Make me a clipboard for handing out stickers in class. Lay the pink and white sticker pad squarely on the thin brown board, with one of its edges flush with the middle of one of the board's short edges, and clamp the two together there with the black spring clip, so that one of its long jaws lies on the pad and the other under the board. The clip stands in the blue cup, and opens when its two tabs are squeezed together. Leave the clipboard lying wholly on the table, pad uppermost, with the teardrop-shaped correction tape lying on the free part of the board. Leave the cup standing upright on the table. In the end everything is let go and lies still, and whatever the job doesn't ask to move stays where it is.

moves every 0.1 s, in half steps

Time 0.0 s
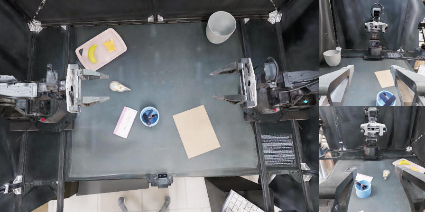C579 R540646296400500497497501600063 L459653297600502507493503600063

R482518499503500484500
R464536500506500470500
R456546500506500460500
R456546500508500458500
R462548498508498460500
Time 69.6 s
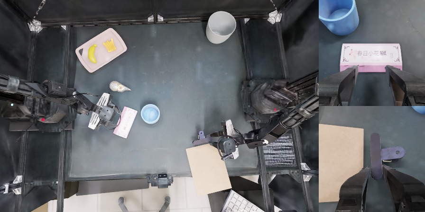C579 R550716256427568498479480596018 L455718279557579477536501593046

R502504504
hold
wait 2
R498508500
R498512500500504500490
R498516500
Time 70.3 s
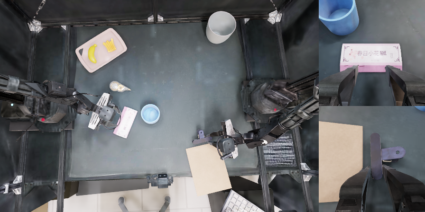C579 R550718256427569500480479596018 L455718279557579477536501593046

R498512498
R498510492
R498512494
R498510494
R498504494
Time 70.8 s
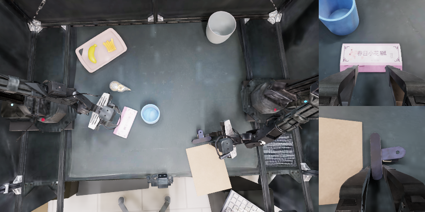C579 R550721256427569500481479596018 L455718279557579477536501593046

R498500494
R498498494
R498498494
R498498496
R498498496
R500498496
R498498496
R498498498
R498498498
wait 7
R500498500500500502514
R500500500500502500513
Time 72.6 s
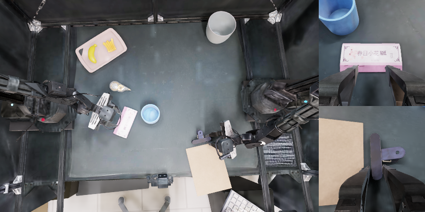C579 R550721256427568500481479596019 L455718279557579477536501593046

R502500500500500500510
hold
hold
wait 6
R510488501
R518476501
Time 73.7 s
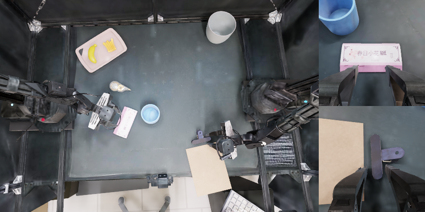C579 R551720255427568499480480596029 L455718279557579477536501593046

R524458501
R524448507
R502440500506502500500
R478438493512500499500
R449452481518498497500
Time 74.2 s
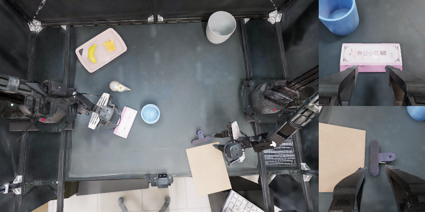C579 R552709253427568501475473593029 L455718279557579477536501593046

R429466480520498495500
R423480482522498495500
R419488485523496491500
R415492487523494491500
R412494491521496491500
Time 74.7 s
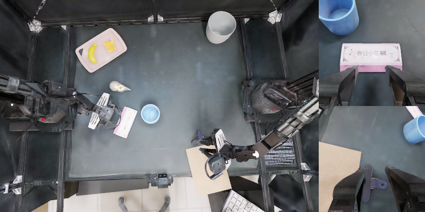C579 R538705249430571509468457585029 L455718279557579477536501593046

R414496495519494491500
R412496497519492489500
R408498501519492489500
R434496500510496495500
R436498504508496494500
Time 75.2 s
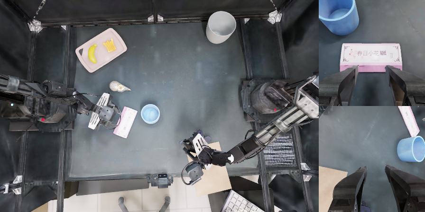C579 R521706249435574516458447573029 L455718279557579477536501593046

R425498508512492493500
R411500515515490491500
R433498514506496494500
R435498514504496494495
R427500518508490494495
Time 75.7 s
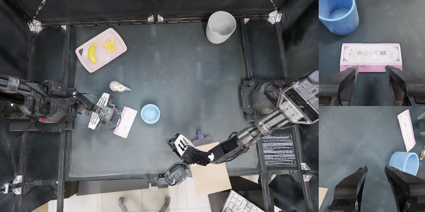C579 R507708251439577519446442561026 L455718279557579477536501593046

R415500521510488493500
R435498522506494496500
R435498524504496496500
R426500526506490496500
R418502532508488494500
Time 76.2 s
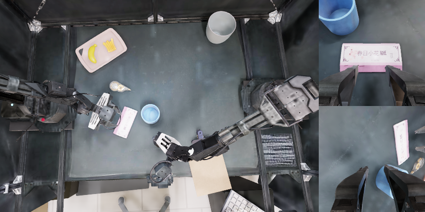C579 R493711255442579521436440549025 L455718279557579477536501593046

R434496530504494498500
R438496531504494498500
R432500534506490496500
R426500540506488496500
R440496539
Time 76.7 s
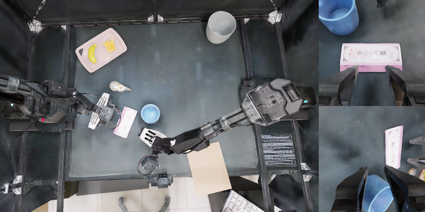C579 R481714263444580522429441537025 L455718279557579477536501593046

R448494533500496500500
R452492527500494500500
R457494524502494502500
R461490526500498502500
R465490522500498502500
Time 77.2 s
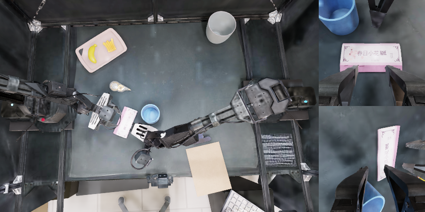C579 R474716267446581522425441531025 L455718279557579477536501593046

R471488518
R473486519498500504500
R475486517
R475486515498500504500
R473484517500498504500
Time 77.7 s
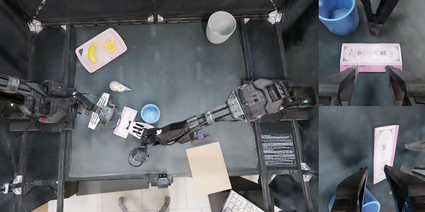C579 R471718269446581522424442528025 L455718279557579477536501593046

R475480515
R481480509
R485480509496504504500
R488482507496502504500
R488480507496502506500
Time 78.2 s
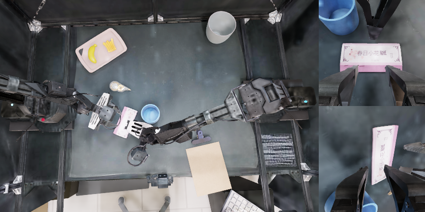C579 R470718270446581521423442527025 L455718279557579477536501593046

R486480507496502506500
R490480505
R492482504
R494486500
R496486500
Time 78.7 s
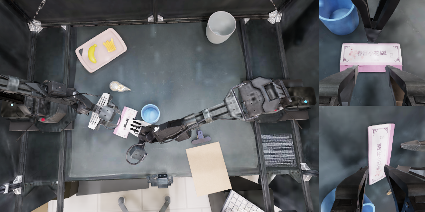C579 R469717271445581521424442529025 L455718279557579477536501593046

R496488498
R498488498
R498494498
hold
hold
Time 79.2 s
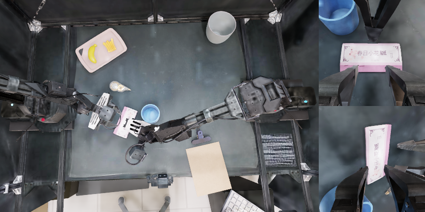C579 R468716271445581521425441529025 L455718279557579477536501593046

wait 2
L502512502
L502520502
L500524500
L500520502
L500518502
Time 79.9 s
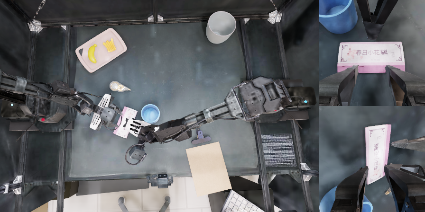C579 R468716271445581521425441529025 L456721279557579477537500593047

L500518502
L500516502
L498514502
L498514504
L498512502
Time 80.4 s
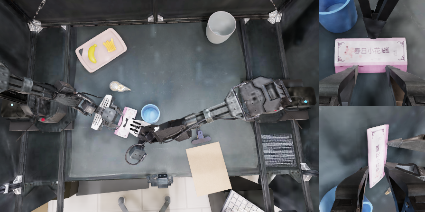C579 R468716271445581521425441529025 L457723278558578477537501593047

L496510504
L492510506
L490510505
L492508506
L492508506
L492508506
L494508506
L492508504
L492508506
L492508506
L492508506
L492508506
R504512500502500504500 L492508504
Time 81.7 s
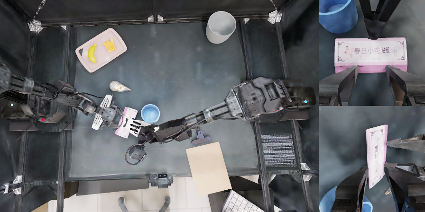C579 R468716271444580521425440529025 L457724278559577476536501593047

R508524500504500508500 L492508504
R512528499506500508500 L492508506
R512526495506498506500 L492510506
R512528493504498504504 L494508504
R510528493504496502500 L492508506
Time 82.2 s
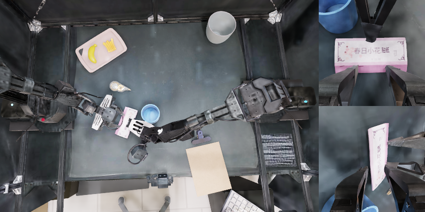C579 R468719272439576523430435529027 L457724278559577476536501593047

R508530496504498502500 L492508506
R510530495 L490508503
R510532495 L492508504
R512538495502496494500 L492508504
R514538497502498494500 L490508503
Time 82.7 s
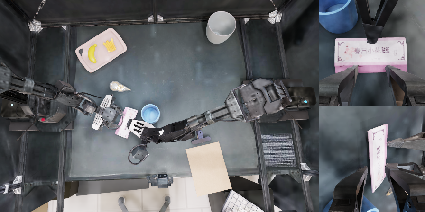C579 R468719272436574523432432528028 L457724278559577476536501593047

R514536499502498494500 L492506504
R512532499502500494500 L494508504
R514534499502500494500 L492508504
R512530499502500494500 L492508504
R514530499502500494500 L492508504
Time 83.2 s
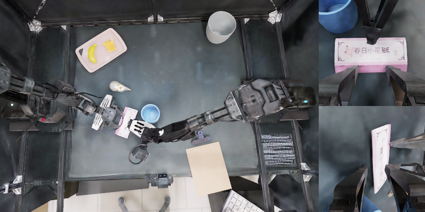C579 R468721272437574523432433528028 L457724278559577476536501593047

R510522497 L492508506
R508516496 L492508504
R506514496 L492508504
R506514496 L492508504
R506512498 L492508504
R506512498 L490508503
R506514498 L492508504
R506514498 L492508504
R506514498 L492508504
R506514498 L490508503
R506514498 L490508503
R506514498 L490508503
R506512498 L492508504
R506514498 L492508504
R504506500 L492508504
R502500500 L492508506
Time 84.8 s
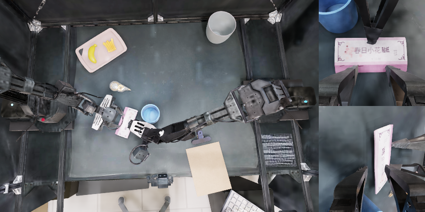C579 R469721272437574524431433527027 L457724278559578476536501593047

R494498504 L492508504
R484498507 L492508504
R477498509 L494506504
R477498513 L492508504
R477498517 L492508504
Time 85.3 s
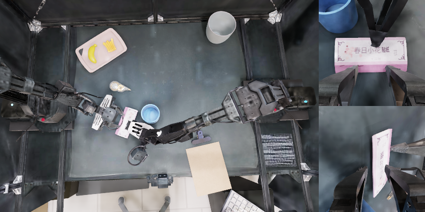C579 R467721271438575523430434526027 L457724278559578476536501593047

R477498519 L490508503
R477498521 L492508504
R479500523 L494506504
R481496523 L492508504
R485496525 L492508504
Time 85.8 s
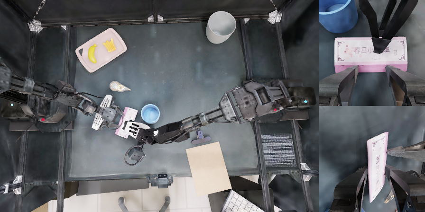C579 R464721271438575523430434526027 L457724278559578476536501593047

R491498524 L492508504
R491498524 L492508504
R491498524 L494506504
R491500524 L492508504
R491498524 L492508504
R491498524 L490508503
R491498524 L492508504
R491498524 L492508504
R491498524 L492508504
R491498524 L492508504
R491500524 L492508504
R491498524 L492508504
R491498524 L492508506
R489486523500502504500 L492506504
R487474525502504506500 L492506504
R480466527502504506500 L492504504
R476460527502504508500 L490504503
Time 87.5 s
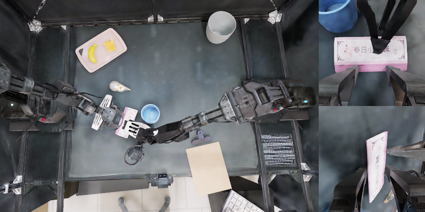C579 R464721271438575523430434526028 L457724278558578477537501593047

R470460528501502510500 L492504504
R462454528501502512500 L494504504
R464458528501502510500 L494504504
R470462526501502510500 L496502504
R479468523500502508489 L496504504
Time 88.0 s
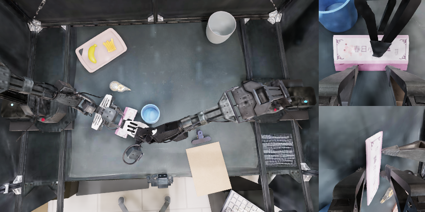C579 R462720272437574524431432525027 L456724279558578477537500593047

R481472521500504508489 L496502502
R485476521500504508485 L494504502
R487476519500504508490 L496504502
R489480517502502506486 L496504502
R491480518502500506491 L496504502
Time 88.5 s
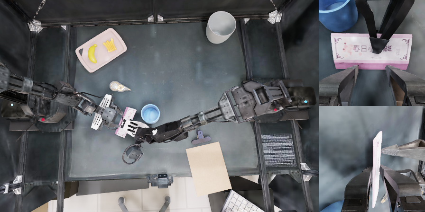C579 R462720272436573524432431526009 L456724279558578477536500593047

R491480518502500504492 L496504502
R491480518502500504493 L498504502
R491480516500502504493 L494500504
R491480516 L492494504
R491480518 L488488505
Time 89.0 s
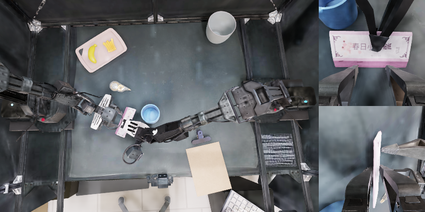C579 R462720272435572524432431525008 L455724279557579477536501593047

R491480516 L490482507
R493482516 L492480508
R493484512 L494480508
R496488508 L494480506
R498492502 L494480506
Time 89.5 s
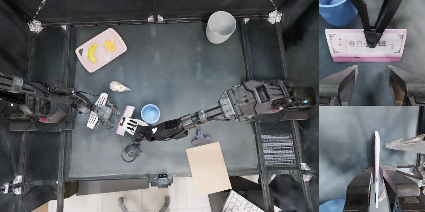C579 R461718274435572525433430526006 L452721280556579477536502593047

R498494500 L494482508
R498496500 L498488506
R498494498 L502492504
R498494498 L504492502
R498496500 L506492502
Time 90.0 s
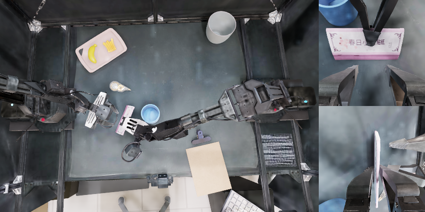C579 R461718275435572525433430526006 L451720280556579477537501593047

R498496498 L504494502
R500496496 L504494502
R500496496 L502496502
R498496496
R500498496
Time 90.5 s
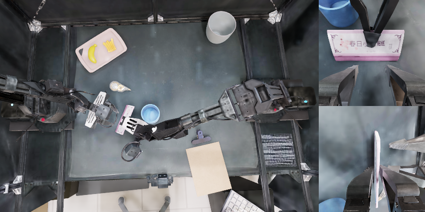C579 R461718275435572525434430526006 L451719281557579477536501593047

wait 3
R502484496
R504468494
R519454477500496502496
R532448458498494504496
R541450442498490506496
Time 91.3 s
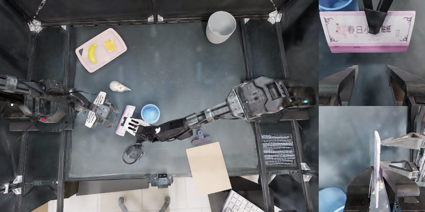C579 R464709272433570523435429526006 L451719281557579477536501593047

R531470454500492504496
R534478458500494502496 L522480501502498494500
R543482454500494502496 L544458504505494486500
R553476443500490502496 L562442503505494480500
R539484454500490502496 L550456499505498486500
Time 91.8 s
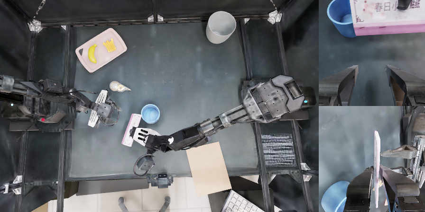C579 R472701261429568519436427524006 L457714282563576481532497595047

R543490454500492502496 L556460497505498488500
R548492457500492502496 L566458496503496490500
R559488447500490502496 L578454496503494490500
R546496457502490500496 L556468495502496492500
R548500459502490500496 L560472493502496492500
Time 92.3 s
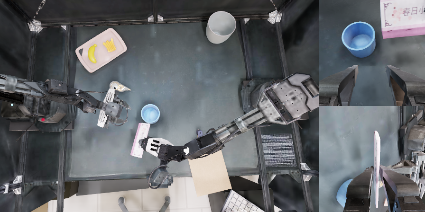C579 R481697252426566514437425521006 L468707283568572485528493596047

R556502461502490500496 L571470490502494494500
R567500454500488500496 L583464487502492492500
R550502461502490500496 L561472487502496494500
R552506465502490498496 L563472483500494494500
R562508467500490498496 L573474480500494494500
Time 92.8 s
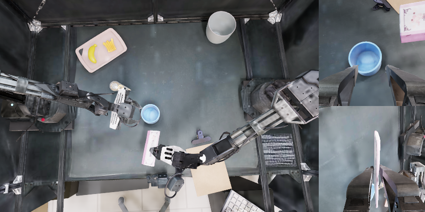C579 R493694244424564508437424518006 L481702282571570490522491597047

R572506458500488500496 L585470477500492494500
R554512467502490500496 L561476479498494494500
R556514471502490498496 L563478477498494494500
R565518476502490498496 L574476470500492494500
R578518468502486498496 L586474463500492492500
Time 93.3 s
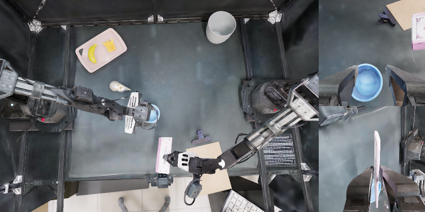C579 R504693238423563502438423515006 L494700279572569495515492599047

R558518473504488498496 L560478467500496494500
R557522479504488498496 L560480467500496494505
R567526484504488498496 L570480464500492494505
R581526476504486498496 L581480452498492494500
R561526479504488498496 L558480461498496494500
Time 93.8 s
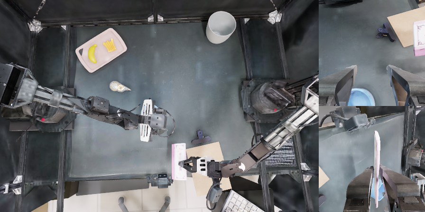C579 R520693231422562493437423509006 L508699273574568499508493599051

R559532487506488496496 L556484457498494494500
R566538494506488496496 L565488452498490492500
R579542490508484496496 L573488442498490492500
R561536489506486496496 L555482451500496492500
R558542495508488496496 L551486451498494494500
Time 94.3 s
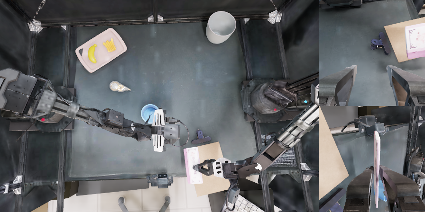C579 R532696228423563486436423503006 L519700266574567504501493600051

R562550503510488495496 L557490445496490494500
R576556500512484495496 L564494433494488492500
R556546501510488495496 L545488444496494492500
R550556505514490495496 L539492442496494492500
R549570511516490493496 L544498436496492494500
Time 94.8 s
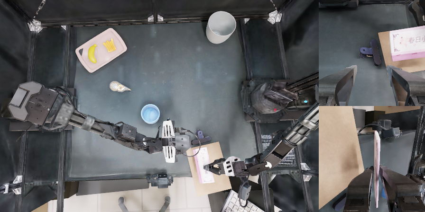C579 R544702228426565482435424496006 L528704257575566508493496600051

R559586511521486491496 L550504425496490494500
R543570512518490493496 L535492438496494494500
R523548513514494495496 L528500437496494494500
R509534513512498497496 L532504436496492492500
R507534514510500497496 L532512432496492492500
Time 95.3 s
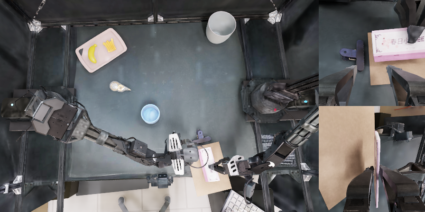C579 R551709228428567481434426489006 L535711247574566513485498599051

R507532512510500497496 L523500439498496494500
R507530510510500497496 L519496449498498494505
R506522508508500498496 L516498459498496494505
R506514506 L514496463498496494500
R502508504 L512492463498498494500
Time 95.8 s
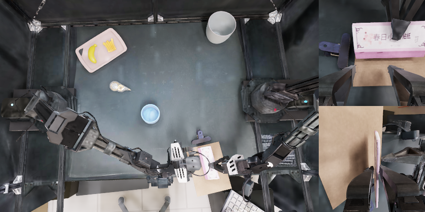C579 R551713229429569484433427486006 L537720239573567516480498598056

L510486463498500494500
L510482468498500494500
L512480471498500492500
L512478471498500492500
L510480470498500492500
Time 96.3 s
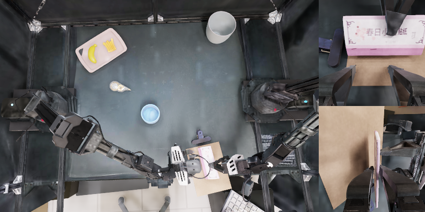C579 R552713229429569484433427486006 L538723236572567517478499598056

L510480468498500494500
L507478474498500494500
L503480476
L503478478500504496500
L501478478
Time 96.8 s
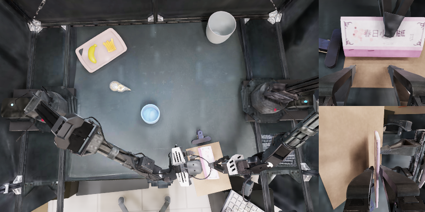C579 R552713229429569484433427486006 L539723236573567517477500597056

L503478480
L503478480
L503482486
L504486498
L506486504
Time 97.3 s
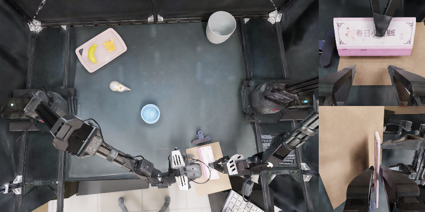C579 R552713229429569484433427486006 L539722232573566516479499598056

L504490504
L504490504
L504490502
L502490502
L502494502
L502494502
L502492502
L502494500
L502492500
L502492500
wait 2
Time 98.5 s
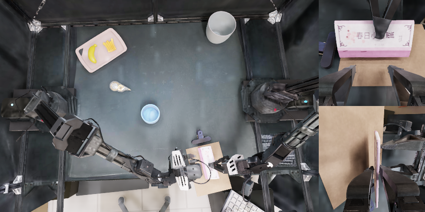C579 R552713229429569484433427486006 L539721232574565516479500598056

hold
hold
hold
L500502504
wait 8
L500504502
hold
hold
hold
hold
R498504502 L508506500
R496506506500500498496 L514508503500500498500
R498508506 L520510505
R496510508 L516520503
R495514510 L512526501
